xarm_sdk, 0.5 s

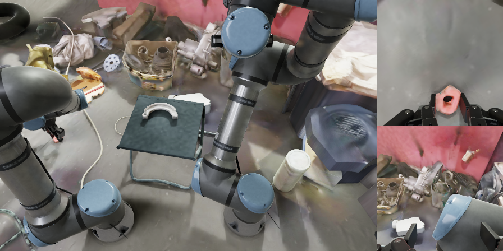R 271 -177 561, 79 -21 -58, -18 -98 11, 88. L 373 535 16, 0 0 -100, -50 -87 0, 37. Camera -341 -3 971, 63 -4 -78, -4 -100 2
right.set_servo_cartesian([270.7, -176.8, 561.0, 169.4, -53.8, -1.7])
right.set_gripper_position(850)
left.set_servo_cartesian([373.3, 534.6, 15.6, 179.8, 0.0, -30.1])
left.set_gripper_position(364)

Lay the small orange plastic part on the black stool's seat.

left.set_servo_cartesian([387.3, 500.1, 44.8, 179.8, 0.1, -32.0])
left.set_gripper_position(0)
